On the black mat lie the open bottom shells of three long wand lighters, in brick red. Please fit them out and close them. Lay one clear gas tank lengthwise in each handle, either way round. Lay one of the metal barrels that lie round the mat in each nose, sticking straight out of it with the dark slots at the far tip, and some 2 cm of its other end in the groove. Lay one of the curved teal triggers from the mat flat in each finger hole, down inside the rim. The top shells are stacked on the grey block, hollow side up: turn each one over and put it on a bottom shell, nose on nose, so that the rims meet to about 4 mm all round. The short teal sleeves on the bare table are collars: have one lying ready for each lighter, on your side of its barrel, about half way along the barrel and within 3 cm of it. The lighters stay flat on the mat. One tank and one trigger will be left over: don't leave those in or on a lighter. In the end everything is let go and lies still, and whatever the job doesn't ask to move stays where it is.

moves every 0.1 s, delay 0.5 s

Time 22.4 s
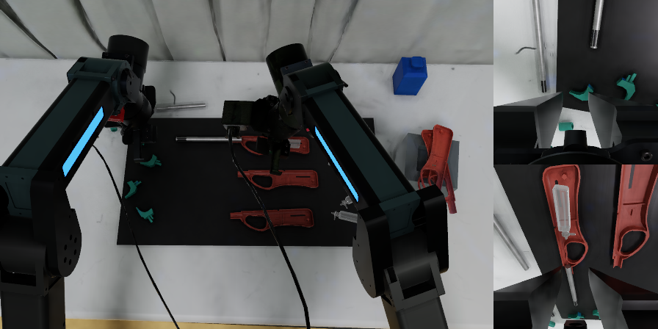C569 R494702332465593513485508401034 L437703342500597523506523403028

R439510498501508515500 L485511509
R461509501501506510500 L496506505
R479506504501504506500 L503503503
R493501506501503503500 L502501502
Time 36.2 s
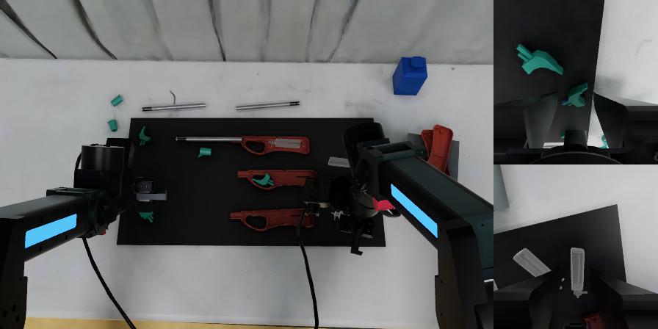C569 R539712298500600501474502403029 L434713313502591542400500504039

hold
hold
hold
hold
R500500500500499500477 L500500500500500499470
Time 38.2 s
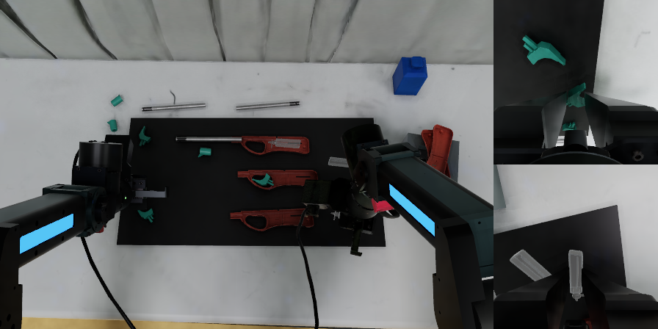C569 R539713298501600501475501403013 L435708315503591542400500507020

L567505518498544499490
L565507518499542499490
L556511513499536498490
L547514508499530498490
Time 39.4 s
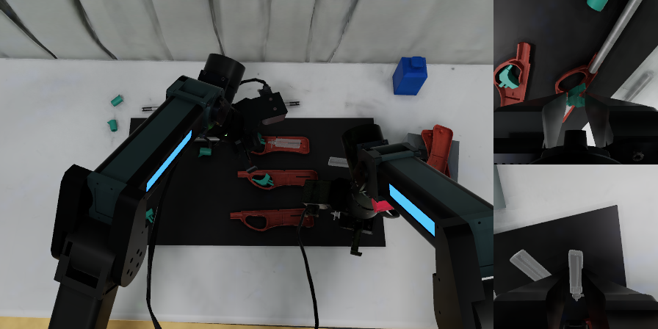C569 R539713298501600501475501403013 L493708335539591513469500595020

L502501497
L501501498
hold
hold
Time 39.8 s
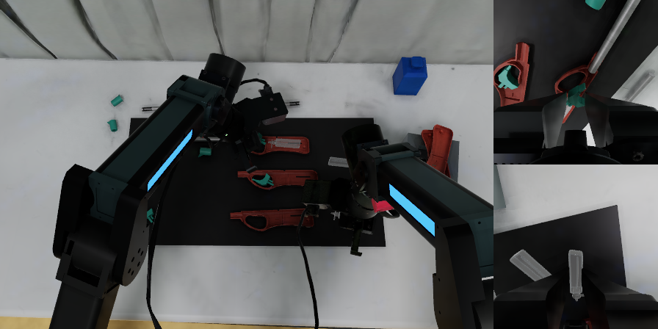C569 R539713298501600501475501403013 L493708335539591513469500595020

hold
L500505500
L499509500500500501490
L499510500
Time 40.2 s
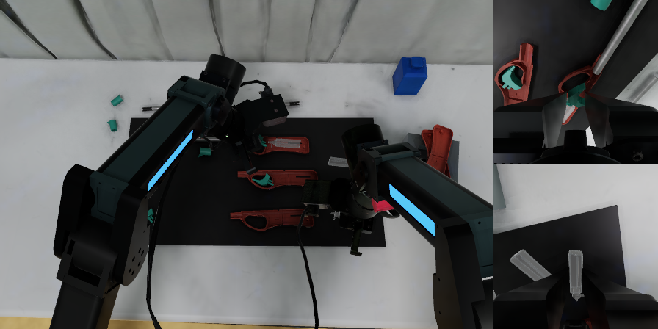C569 R539713298501600501475501403013 L493708334540591511470501595020

L499508501
L499504502
L499502502
L499500502
L499500502
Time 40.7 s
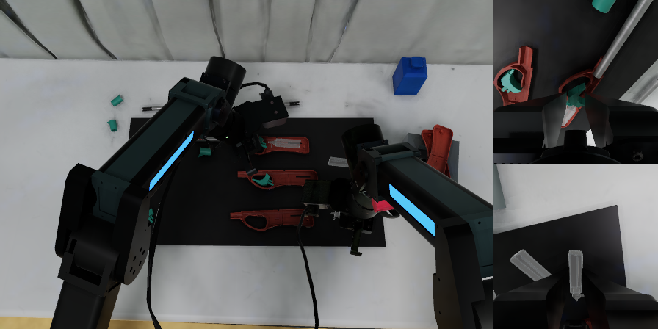C569 R539713298501600501475501403013 L493710334540591511470502595020

L499500502
hold
hold
hold
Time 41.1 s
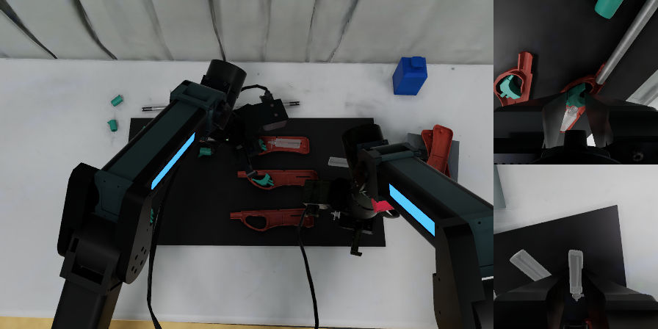C569 R539713298501600501475501403013 L494712334540591511470502595020

hold
hold
L500500500500500500514
L500500500500500500507
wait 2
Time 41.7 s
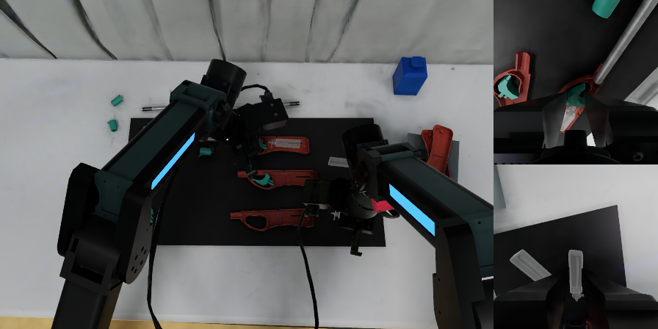C569 R539713298501600501475501403013 L493712334539591511470501595020

hold
hold
hold
R500498500 L500498500
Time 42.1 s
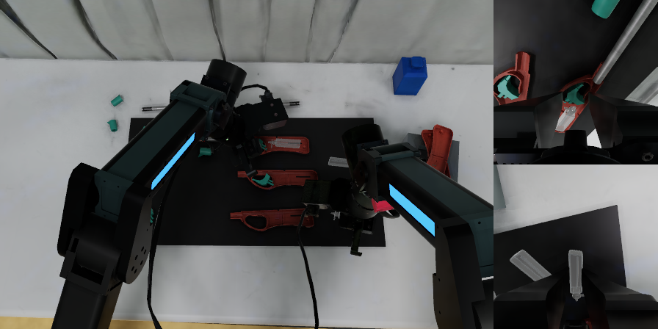C569 R539713298501600501475501403013 L493712334539591511470501595028

R500496500 L500496500
R496488500 L497488501
R492479500500499500490 L495480502
R467476501500492500490 L468474515506505502495
R443479500500487500490 L443474527511510504495
R435491498500485500490 L425485535513512505500
R442503497499488499490 L423495535513513506500
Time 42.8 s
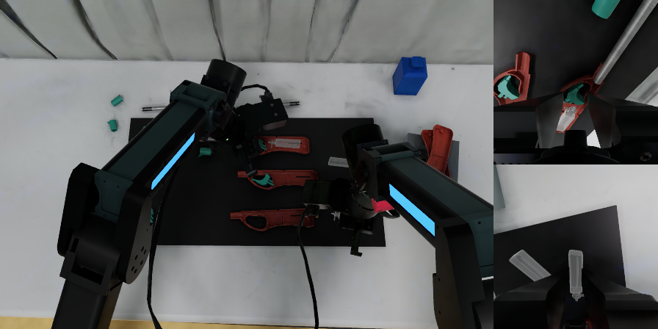C569 R539712298501600500475501403013 L493711334539591511470501595027

R466509498499493499490 L436506530511514505500
R484509499499497499490 L445513525509514505500
R497505501 L468514515505510502500
R499502501 L485512507502506500500
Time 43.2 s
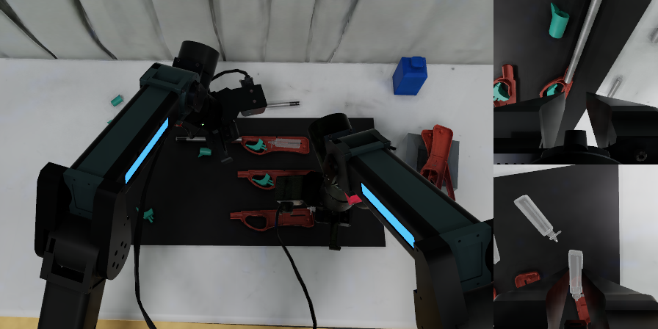C569 R524705299500600502487502401013 L480703341538591517476492597022

L498507501500503499500
L505502498
L504500498
L504500498
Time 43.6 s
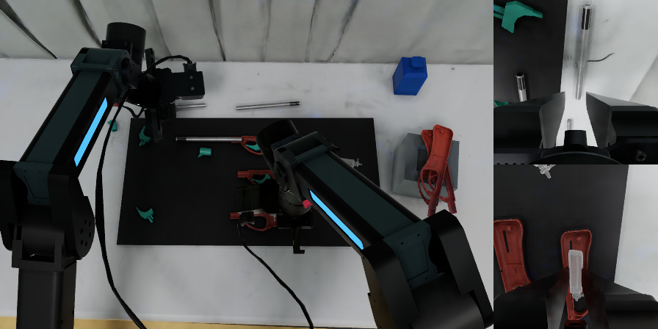C569 R511708299501600501497501400013 L454706354534591525491477597022

L503500498
L502500498
L501500498
L501500499
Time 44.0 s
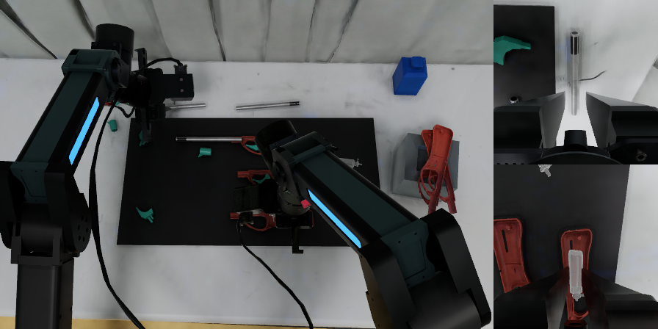C569 R511708299501600501497501400013 L452708355534590525495475597022

hold
hold
hold
hold
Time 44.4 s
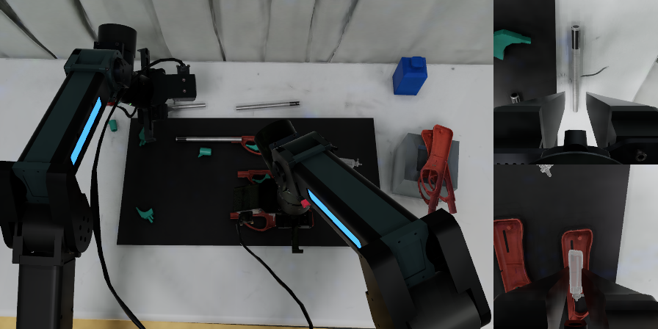C569 R511708299501600501497501400013 L452708355535590525495476597022

R500504500500501500490 L500507502
R500509500500502500490 L499513504
R500510501 L499516504
R500508501 L499514504
R500503501 L500508504
L500504503
L500503502
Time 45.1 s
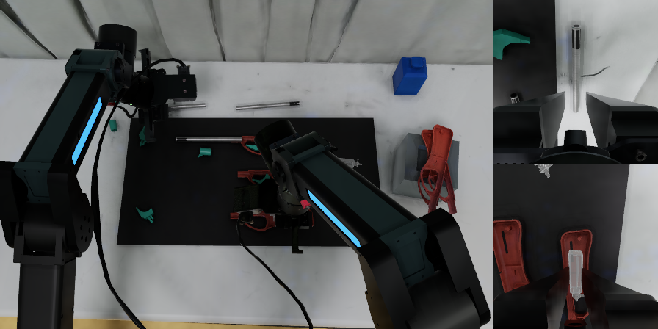C569 R511709299501600500496500400013 L453709355536590524495476597022

L499503501
L499503500
L499503499
L499503499
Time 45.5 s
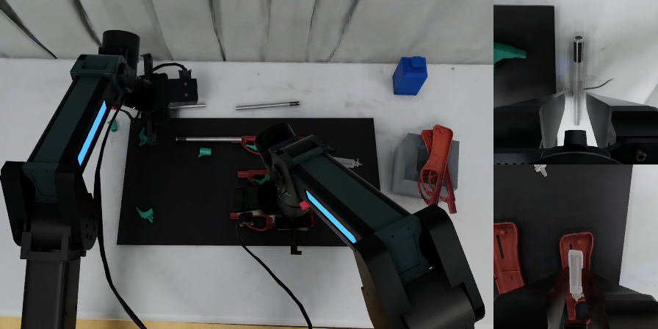C569 R511711299501600500495500400013 L453714356536590524495476597022

L499503500
L499503500
L499503499
L499502499
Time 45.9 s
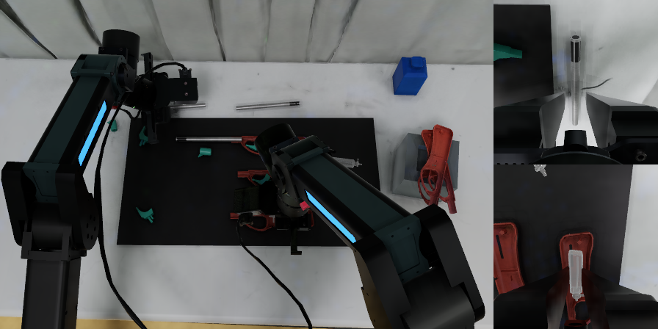C569 R511711299501600500495501400013 L453714356536590525495476597022

L499502499
R500500500501500500514 L499502499500500501478
R500500500501500500507 L499502499500500501478
L499501501500500501491
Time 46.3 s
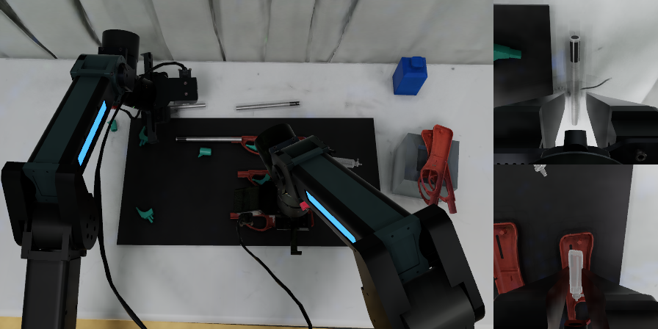C569 R511711299501600501495501400013 L453714357537590525495475597022

R499498501 L499500501500500501493
L499500499500500500493
L499500499500500500493
hold
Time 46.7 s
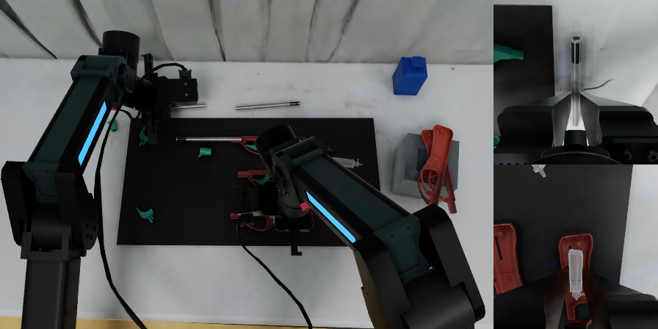C569 R511712299501600501495501400018 L453714356536590524495476597008

R500499500 L499499499
R500497500 L499497498
R503490501500499500500 L500490495
R506483501499498500500 L501484492
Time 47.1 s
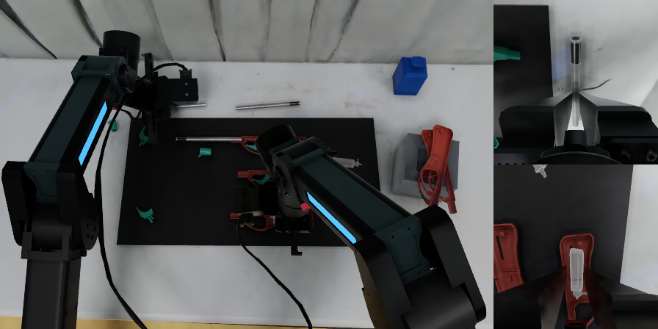C569 R511711299501600501495501400019 L453714357536590525495475597007

R526481508499488499500 L516476474494501499493
R543482513499478499500 L531470457489503497493
R554489516499472499513 L542476444485504496493
R554495516499470499513 L548486439483505495493
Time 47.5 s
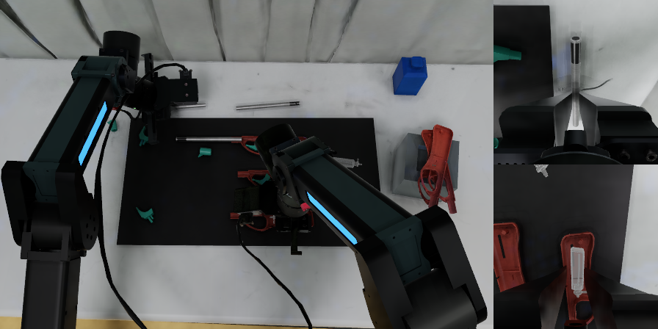C569 R511710299501600502495502400019 L453714356536590525495475597007

R548502514499471499507 L543497444484504494493
R544506512499473500500 L538500450486503494493
R529511506499481500500 L524501471492500495493
R515513503499488500500 L516501486496500496493
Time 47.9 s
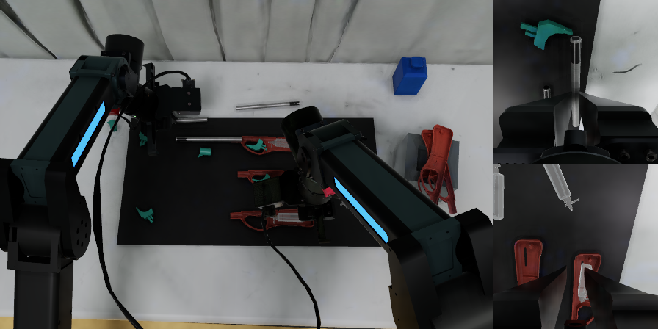C569 R522704304501600502510502401022 L456708343534593514497487599007

R503509500499494500500 L509497498500499496493
R500506498498497500500 L508494502501499496493
R500504498 L507493503501499496493
R500504497 L507492503501500496493
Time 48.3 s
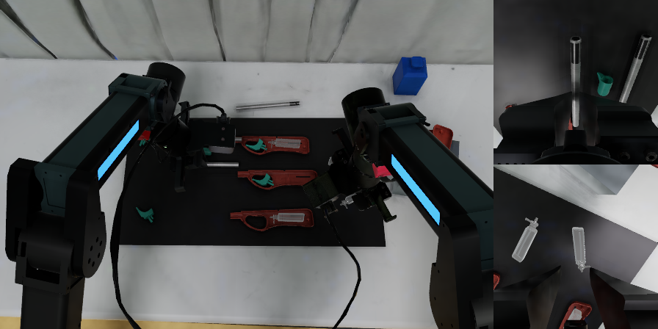C569 R540703310501600503540502408032 L471710322536593491503508600007

R500503496 L507492503501500496493
R500503497 L507493502501500496493
R500503497 L505494501501500497493
R500502498 L504496501
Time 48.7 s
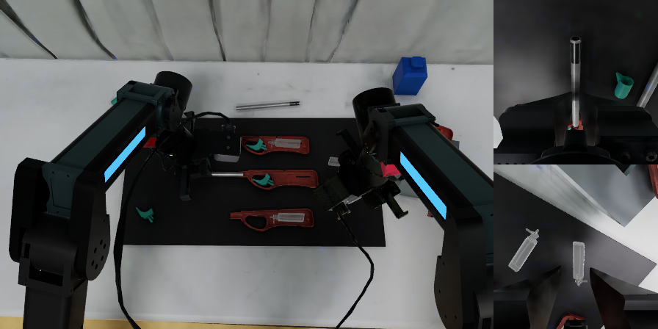C569 R542705311501600503546502411032 L472711319536593489502511599007

L502498501
hold
hold
hold
